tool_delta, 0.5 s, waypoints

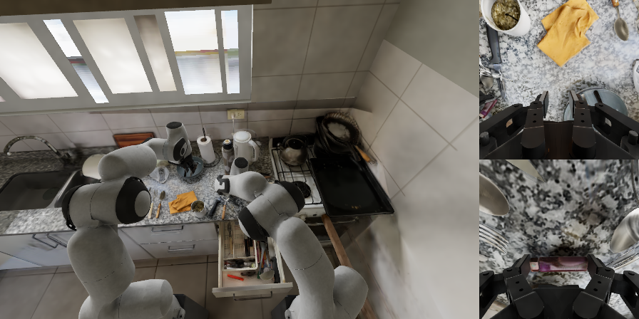R -60 1049 718, -15 96 25, -86 0 -51, 74. L -308 879 707, 0 100 0, -94 0 35, 29. Camera 1268, -2 75 67, 100 3 0

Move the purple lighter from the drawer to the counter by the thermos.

R494491505500498501511 L500501500500500500499
